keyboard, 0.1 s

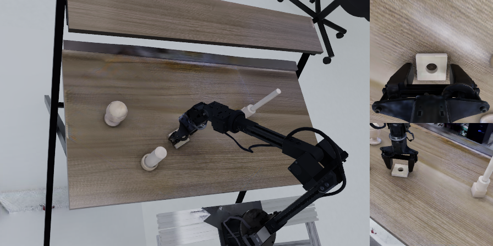R 327 752 331, 0 100 1, -78 1 -62, 51. Camera 779, 37 83 41, 91 -41 0

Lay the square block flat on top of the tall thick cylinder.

> f3
